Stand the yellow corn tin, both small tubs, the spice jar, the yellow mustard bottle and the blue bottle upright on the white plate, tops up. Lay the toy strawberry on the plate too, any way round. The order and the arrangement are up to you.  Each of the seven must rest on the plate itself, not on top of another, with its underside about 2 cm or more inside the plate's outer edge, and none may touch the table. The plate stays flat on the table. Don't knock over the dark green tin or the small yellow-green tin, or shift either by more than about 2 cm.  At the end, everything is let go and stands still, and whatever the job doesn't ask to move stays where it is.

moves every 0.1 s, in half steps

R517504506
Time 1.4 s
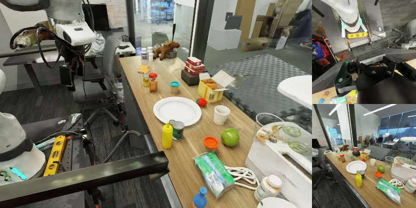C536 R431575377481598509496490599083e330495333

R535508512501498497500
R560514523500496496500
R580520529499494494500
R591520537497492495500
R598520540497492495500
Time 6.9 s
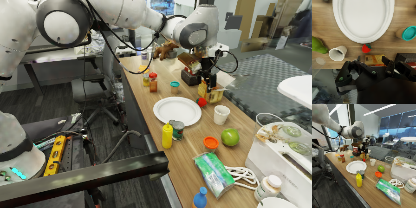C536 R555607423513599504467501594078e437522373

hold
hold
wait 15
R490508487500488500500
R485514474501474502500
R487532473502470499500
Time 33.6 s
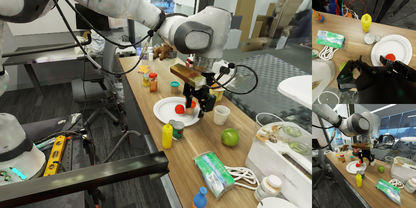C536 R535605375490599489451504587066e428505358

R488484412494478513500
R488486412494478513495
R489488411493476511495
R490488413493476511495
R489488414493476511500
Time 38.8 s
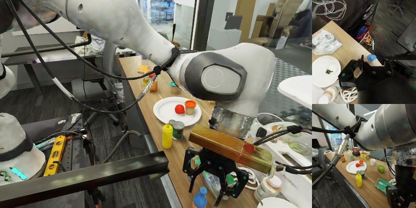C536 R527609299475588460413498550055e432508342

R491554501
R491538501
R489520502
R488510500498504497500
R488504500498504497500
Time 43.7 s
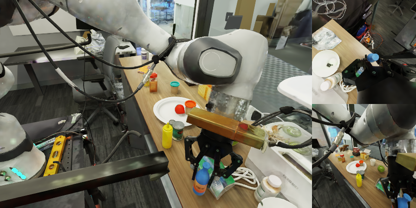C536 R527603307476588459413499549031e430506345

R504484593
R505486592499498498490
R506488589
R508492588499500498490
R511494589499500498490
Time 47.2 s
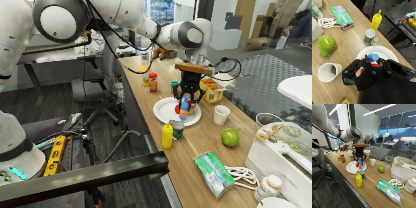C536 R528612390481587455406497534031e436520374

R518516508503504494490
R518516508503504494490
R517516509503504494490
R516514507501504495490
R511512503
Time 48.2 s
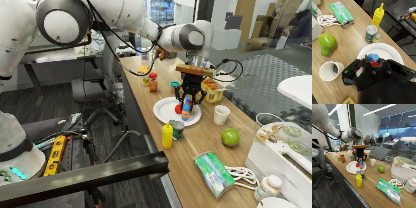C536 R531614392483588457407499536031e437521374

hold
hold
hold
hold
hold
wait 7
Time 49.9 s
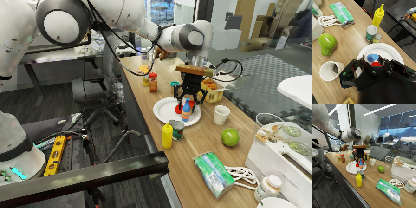C536 R531614391483588456407500536048e437521373

hold
R497480499
R500460500
R501430506504498500500
R504406514511496498500
R510420541515494498500
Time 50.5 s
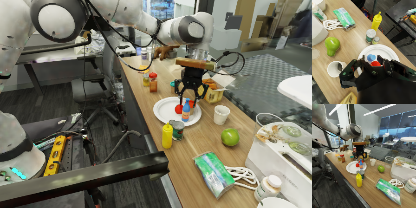C536 R531606392485589457407502536048e435519373

R515444565520492498500
R513478585523490500506
R512502595525490499506
R508518597525490499509
R508526600527490498500
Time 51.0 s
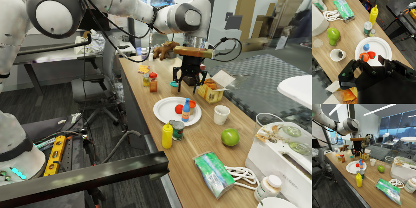C536 R531600406489594467405500532057e433516374

R503530600526490496507
R499534600527490495500
R494536596527490495507
R489536595526490496500
R487532591526492496507
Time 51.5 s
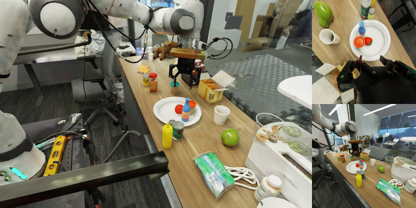C536 R530605421494597478404500526066e433516375

R485528592526492496500
R485526592525492495507
R485522588525494495500
R487514565519496496500
R489512555517496497500
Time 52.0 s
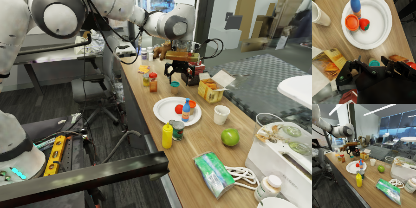C536 R526610438498600490402500521073e432516377

R490508550517498497500
R492506549517498497500
R491506545515498498500
R495502531511500498500
R496502525509500499500
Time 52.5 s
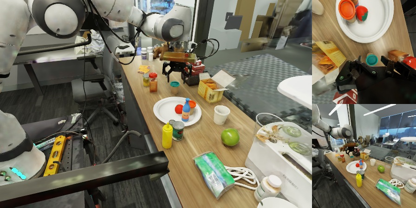C536 R525611445499600496402500519073e431516377

R498502524509500499500
R498502524507502500500
R497504527507502500500
R498504529507502500500
R498506529507502500500
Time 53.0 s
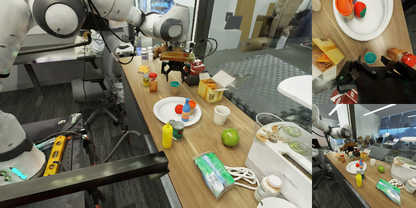C536 R523611448499600497402500518073e431516378

R503506524507502500500
R507506519507502500500
R509506516507502500500
R508506514507502500500
R508506514507502500500
R508506514507502500500
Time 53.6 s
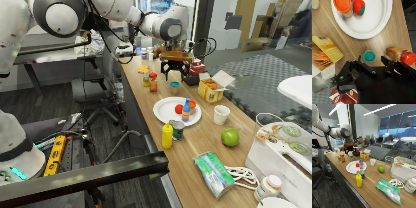C536 R523611449499600498402500519073e431516378

R508508509
R508508505
R508506502
R507502500
R506498499
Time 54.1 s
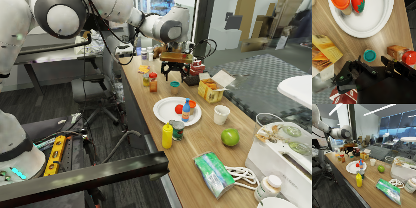C536 R523613450499600500402499520073e431517379

R504496500
R504496500
R503498501
hold
hold
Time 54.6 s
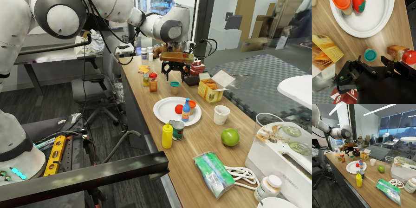C536 R524612450500600500402500520073e431517379

hold
hold
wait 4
R499514498
R499528498
R499534498
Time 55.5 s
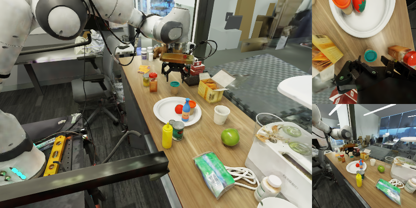C536 R524614450499600500402499519073e432517379

R500534500
R501530502
R502524503
R502514503
R503508501
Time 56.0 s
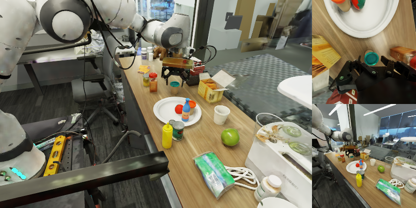C536 R523619450498600500402498519073e433519379

hold
hold
R501500502500498496491
R501500502500498496491
R500502500498498497460
R497502499498500497460
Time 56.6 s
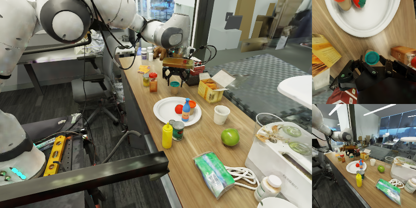C536 R524619451499600501402499519057e433520379

R496502498496500498460
R497502495497500499460
R497502495497500499460
R497502495497500499460
R497484495497500499460
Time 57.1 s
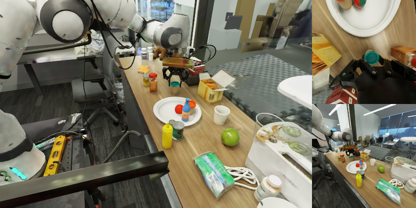C536 R524619451499600500402499518051e433520380

R497464495
R498446489
R499430487
R496438486
R493452488
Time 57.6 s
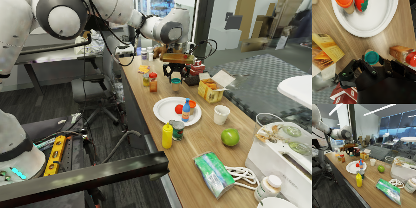C536 R525613450501600500402501518051e431517379

R492470491
R490482492
R491486493
R491484493
R494484494
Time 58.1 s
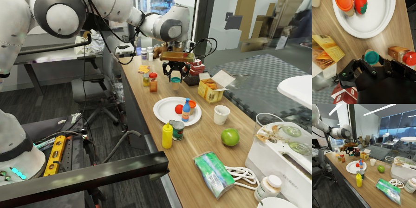C536 R524611449501600499402501518051e431516379

R496484498
R498490501
R499496503
R500500504
R501502506
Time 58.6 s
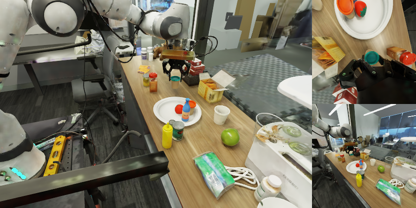C536 R524609449500600498402500519051e430515378

R501504506
R501502506
R501502506
R502504503
R502504503
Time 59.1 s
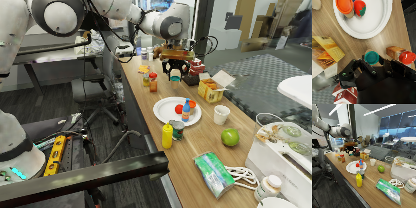C536 R524609449500600499402500519051e430515378

R504504502
R504504502
R504502502
R504502502
hold
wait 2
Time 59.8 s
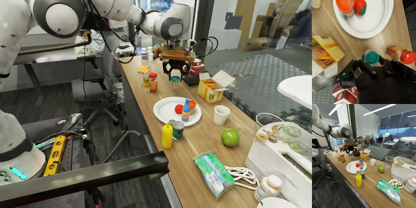C536 R524610449500600499402500519051e431516378

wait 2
R500498484
R502498468500496500490
R507496445500492500490
R507494426500490500490
R503492415500488500490
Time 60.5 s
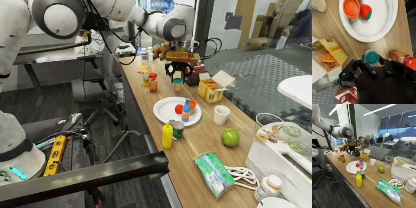C536 R527610443499600499401499515051e432516376

R497490409500488500490
R494492411501486497490
R492496412501486497490
R491502415502486496490
R492506419502488496490
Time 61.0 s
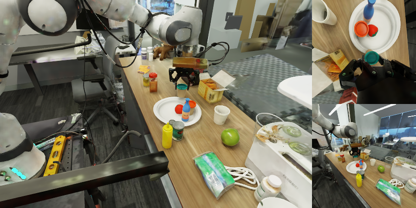C536 R530610429498600499400498507051e432512370

R490504439502490496490
R488510452501492495490
R489516465501494495490
R487520470501496495490
R489518474
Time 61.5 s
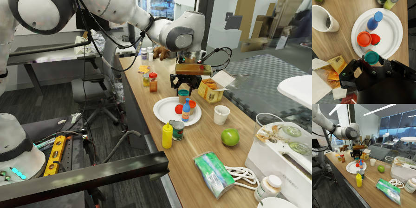C536 R531613420498600500400498502051e431511366

R490516478
R491516484
R491516489
R490518492
R493520492
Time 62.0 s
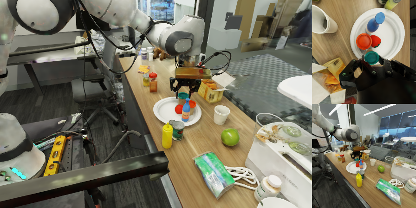C536 R530616418497600500400497502051e432511365

R493518492
R495514491
R498510492
R498506492
R499506491
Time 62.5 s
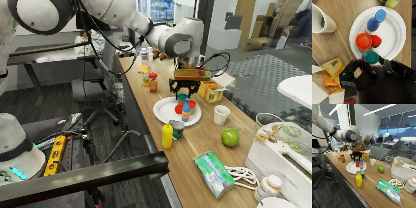C536 R530618419498600500400498502051e432511365

R497504490
R494500490
R495500491
R495500491
R495500491
